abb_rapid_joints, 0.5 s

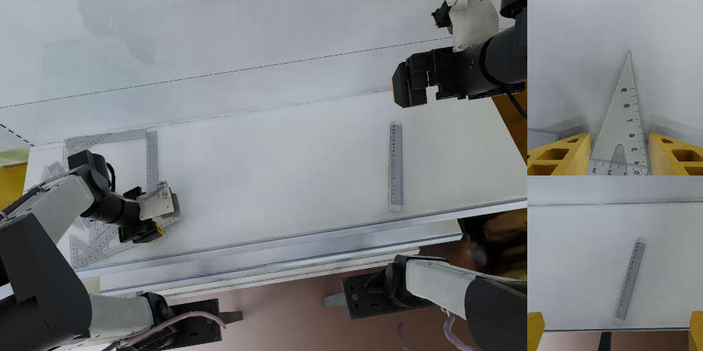R joints -13 76 97 -83 -5 -11, 271 -283 309, 47 -2 -88, -1 -100 1, 94. L joints 16 91 43 -47 16 96, 223 252 14, 1 -28 -96, -99 -17 4, 37. Camera 0 -2 711, 39 -1 -92, -15 -99 -6
T_ROB_R: MoveAbsJ [-13.1,75.9,96.6,-83.4,-4.7,-11.1], vmax, fine, tool0;
T_ROB_R: g_MoveTo 94.0;
T_ROB_L: MoveAbsJ [15.6,91.0,43.5,-46.6,16.3,96.5], vmax, fine, tool0;
T_ROB_L: g_MoveTo 36.6;

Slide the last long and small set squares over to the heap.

T_ROB_L: MoveAbsJ [26.1,94.1,45.7,-46.8,13.4,106.6], vmax, fine, tool0;
T_ROB_L: g_MoveTo 36.9;
